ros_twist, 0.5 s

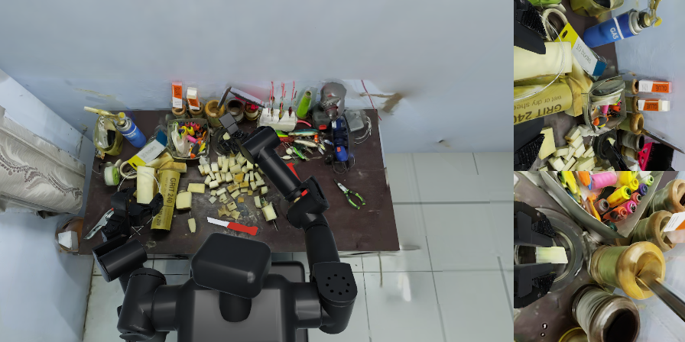R 619 68 32, 47 35 -81, 59 -81 0, 21. L 371 349 147, 79 -17 -58, -22 -98 -2, 82. Camera 75 -44 1257, 31 -1 -95, -1 -100 0

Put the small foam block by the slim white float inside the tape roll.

right_twist: {linear: {x: 0.001, y: 0.001, z: 0.000}, angular: {x: 0.01, y: -0.01, z: -0.01}}
right_gripper: {position: 0.036}
left_twist: {linear: {x: 0.000, y: 0.000, z: 0.000}, angular: {x: 0.00, y: 0.00, z: 0.00}}
left_gripper: {position: 0.082}
